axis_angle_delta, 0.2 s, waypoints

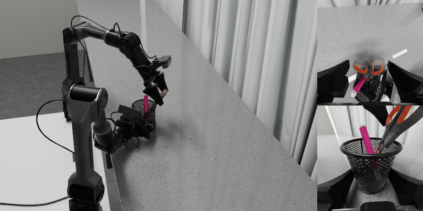R 242 -7 31, 69 69 -21, 71 -71 -1, 83. L 311 -22 152, 43 -38 -82, -44 -88 18, 99. Camera 26 -1061 808, 21 81 -55, 97 -26 0

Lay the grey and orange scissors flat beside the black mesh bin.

right position: 0.0 0.0 -0.2; rotation: -0.54 0.84 0.00 1.2; gripper: 4.2
left position: 0.1 0.0 -0.2; rotation: -0.36 0.63 0.69 1.0; gripper: 10.0
